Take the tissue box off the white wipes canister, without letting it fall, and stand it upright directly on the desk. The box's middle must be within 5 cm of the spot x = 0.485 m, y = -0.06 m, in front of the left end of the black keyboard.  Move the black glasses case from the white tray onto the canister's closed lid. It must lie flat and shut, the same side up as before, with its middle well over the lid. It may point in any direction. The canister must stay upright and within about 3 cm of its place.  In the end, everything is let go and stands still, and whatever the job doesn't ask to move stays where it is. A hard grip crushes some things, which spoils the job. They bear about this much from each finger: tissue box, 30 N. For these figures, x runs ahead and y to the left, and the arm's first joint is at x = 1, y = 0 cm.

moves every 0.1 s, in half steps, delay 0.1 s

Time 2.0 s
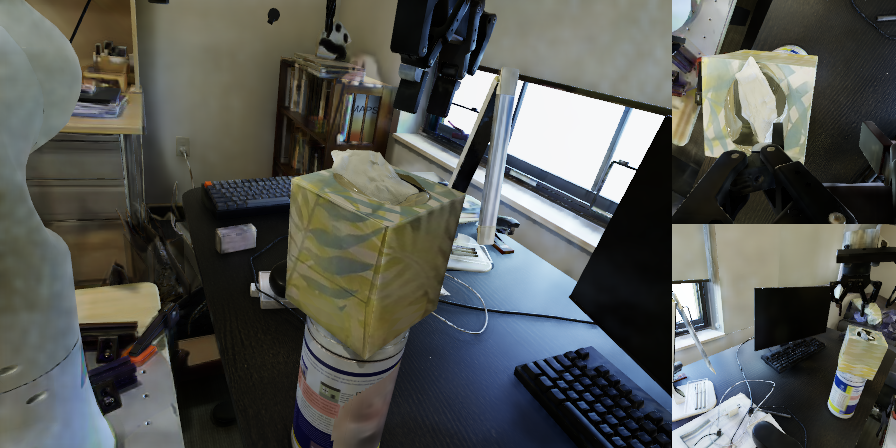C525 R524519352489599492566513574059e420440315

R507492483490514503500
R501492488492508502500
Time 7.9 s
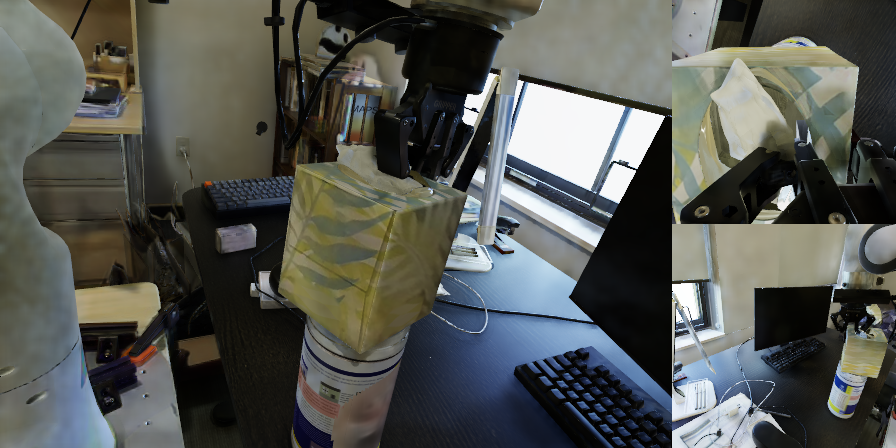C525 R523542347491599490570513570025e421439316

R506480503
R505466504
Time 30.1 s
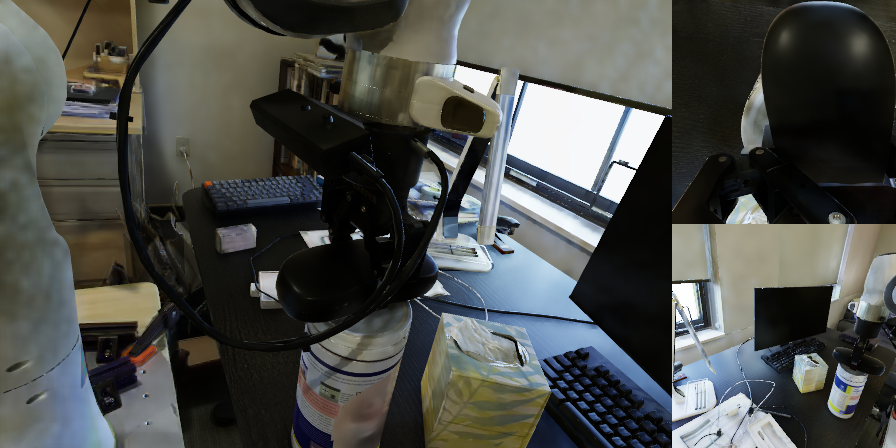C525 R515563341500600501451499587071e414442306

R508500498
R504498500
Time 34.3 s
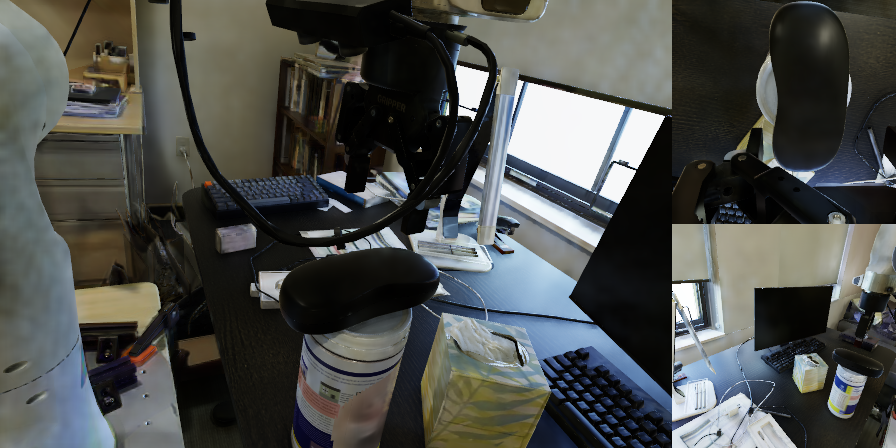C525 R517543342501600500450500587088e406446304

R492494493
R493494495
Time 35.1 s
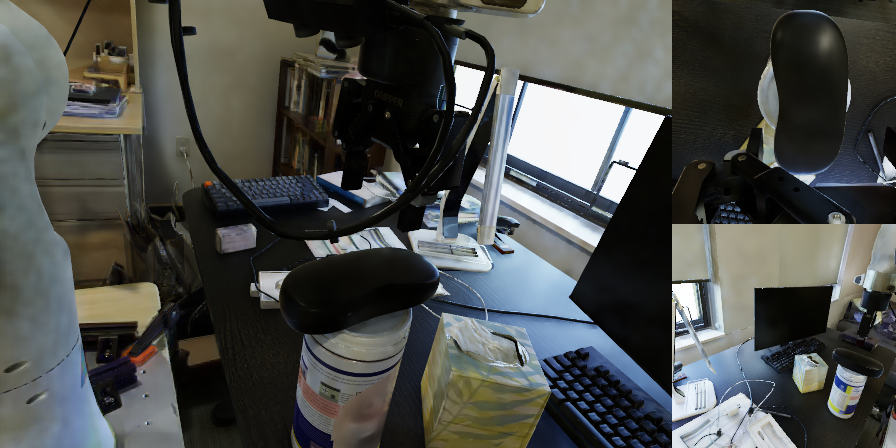C525 R516542341500600500451500587088e405447304

hold
hold
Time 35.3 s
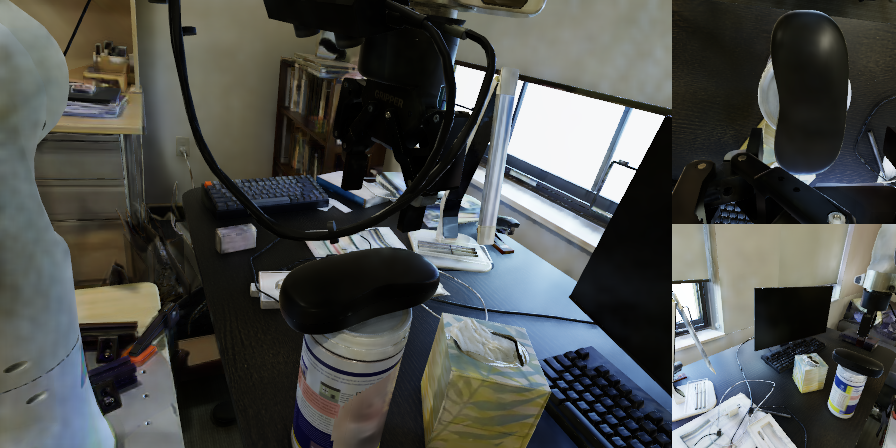C525 R516542341500600500451500587088e405447304

hold
hold
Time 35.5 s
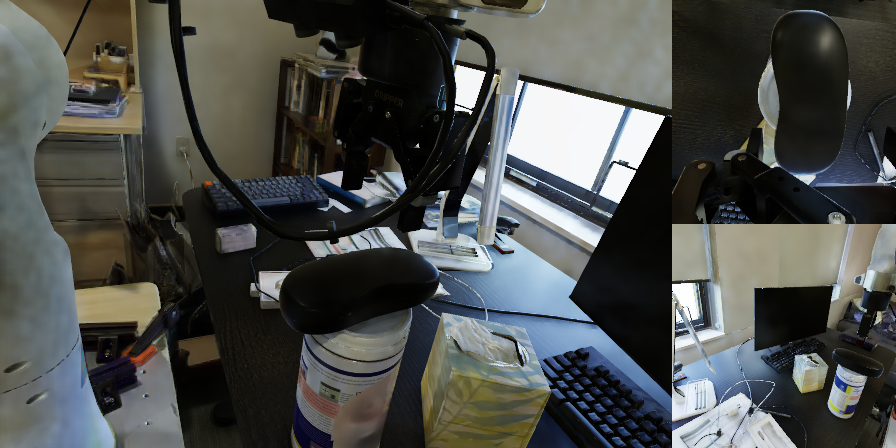C525 R516542341500600500451500587088e405447304

hold
hold
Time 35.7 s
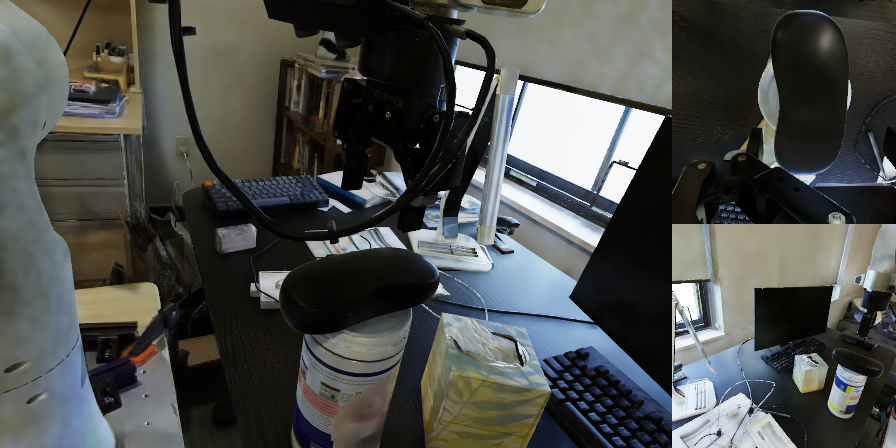C525 R516542341500600500451500587088e405447304

hold
hold
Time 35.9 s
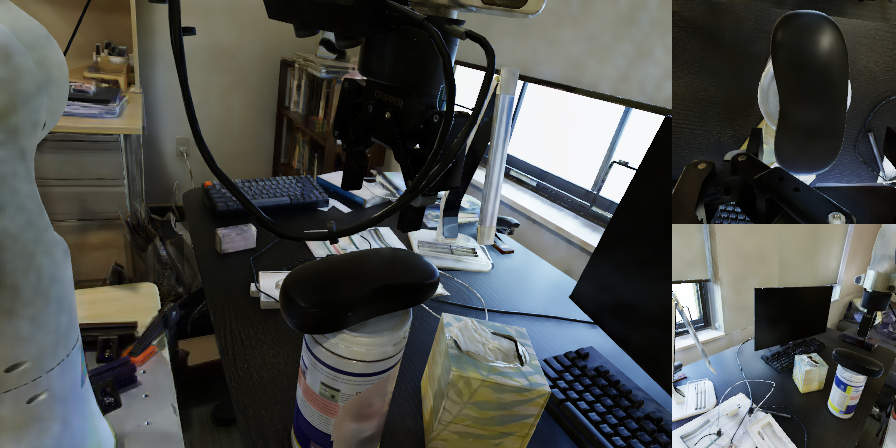C525 R516542341500600500451500587088e405447304

hold
hold
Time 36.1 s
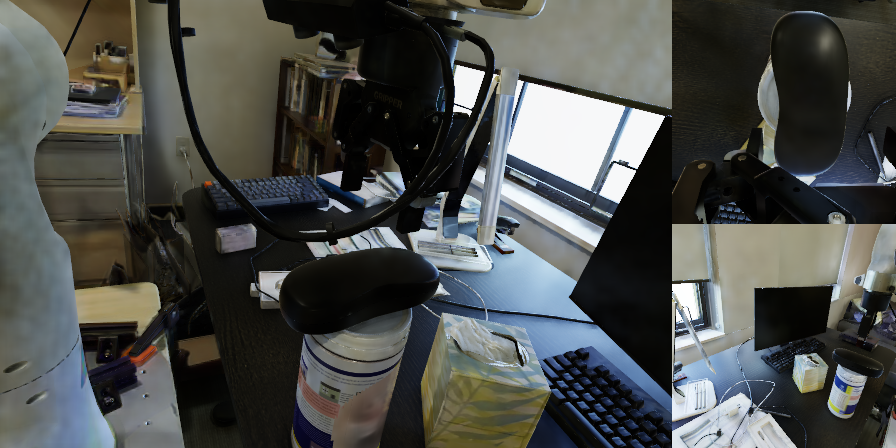C525 R516542341500600500451500587088e405447304

hold
hold
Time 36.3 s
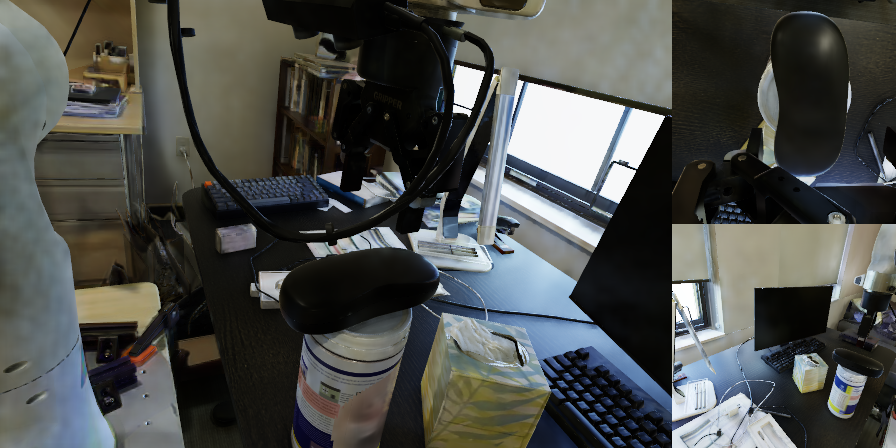C525 R516542340499600500451500587088e405447304

done
